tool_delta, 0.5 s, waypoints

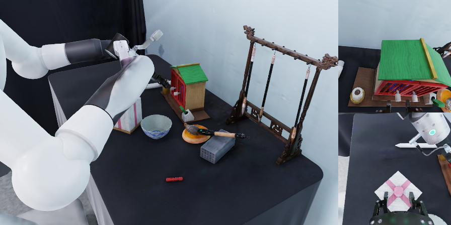R -159 475 860, -25 64 73, 95 0 32, 47. L -12 527 1037, 75 66 2, 33 -34 -88, 34. Camera 621, 0 54 84, 100 0 0

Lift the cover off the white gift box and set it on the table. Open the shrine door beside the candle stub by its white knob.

R498500523500500500499 L501500522499500500500
